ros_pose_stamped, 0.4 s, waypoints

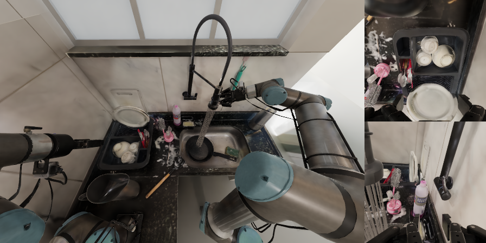R 685 -263 379, 23 82 -52, 97 -18 16, 40. L 369 371 424, 46 1 -89, -1 100 0, 88. Camera 176 -30 853, 58 0 -82, -1 -100 0
right_pose: {position: {x: 0.6849, y: -0.2625, z: 0.3789}, orientation: {x: -0.646, y: -0.587, z: -0.415, w: 0.257}}
right_gripper: {position: 0.0399}
left_pose: {position: {x: 0.3688, y: 0.3711, z: 0.4244}, orientation: {x: -0.007, y: 0.971, z: 0.001, w: 0.239}}
left_gripper: {position: 0.0876}

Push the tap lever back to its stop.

right_pose: {position: {x: 0.7138, y: -0.1718, z: 0.3738}, orientation: {x: -0.687, y: -0.482, z: -0.445, w: 0.314}}
right_gripper: {position: 0.0395}
